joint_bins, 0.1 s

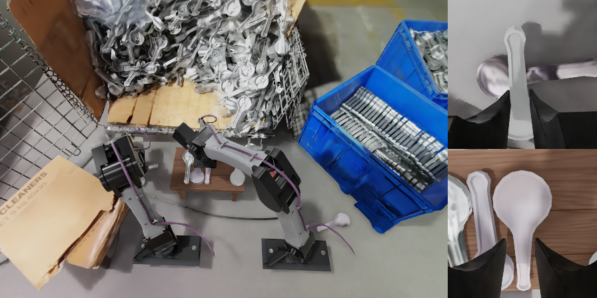R joints 52 120 98 -54 21 51, 294 104 181, 42 -4 -91, -2 -100 4, 31. L joints 30 116 49 8 -1 20, 327 425 36, 44 27 -86, 22 -96 -19, 21. Camera -126 28 1006, 51 2 -86, 3 -100 0

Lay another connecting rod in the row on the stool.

125 113 114 129 129 130 90 129 114 134 106 131 129 0
